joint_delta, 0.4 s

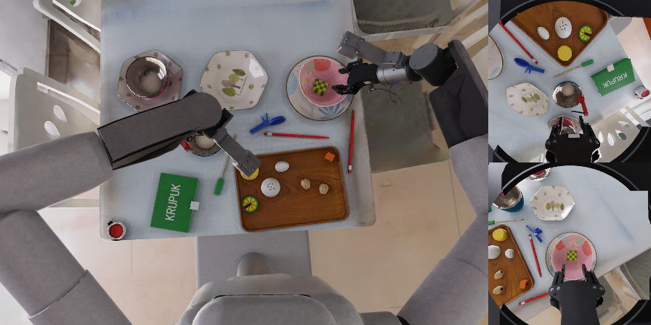R joints 63 51 -67 -67 26 30 60, 547 -251 123, 24 46 -85, 89 -46 1, 42. L joints -111 29 122 -103 -9 25 -70, 427 130 172, 19 18 -97, -72 69 -1, 43. Camera 201 25 1012, 15 -1 -99, -6 -100 0

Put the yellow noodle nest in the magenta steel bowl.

R500500500499500501500499 L509358451447430674509520
